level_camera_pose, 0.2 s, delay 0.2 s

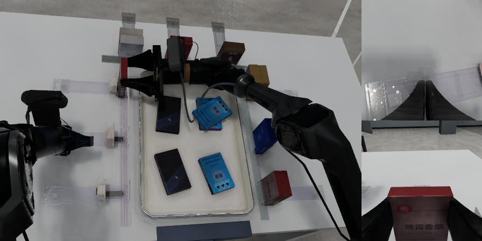R 12 643 456, -99 10 -8, -8 0 100, 49. L -94 702 310, 27 84 48, 96 -27 -8, 0. Camera 719, 19 87 46, 98 -21 0
R503661364401510492492500600049 L476675327527584548596473492000

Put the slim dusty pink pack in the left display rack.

R503661364401510492492500600083 L476677325527585545596474493000
